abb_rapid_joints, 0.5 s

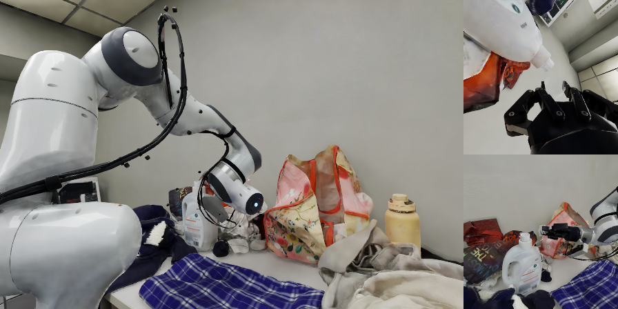R joints 48 18 -47 -130 123 92 -97, 611 250 311, 42 90 11, -67 23 71, 45. Camera -86 -396 432, 80 60 -2, 60 -80 -5
MoveAbsJ [47.6,17.9,-47.0,-130.2,123.0,92.1,-97.4], vmax, fine, tool0;
g_MoveTo 45.1;

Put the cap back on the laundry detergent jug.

MoveAbsJ [49.4,22.6,-43.9,-129.4,135.7,83.2,-126.3], vmax, fine, tool0;
g_MoveTo 4.6;
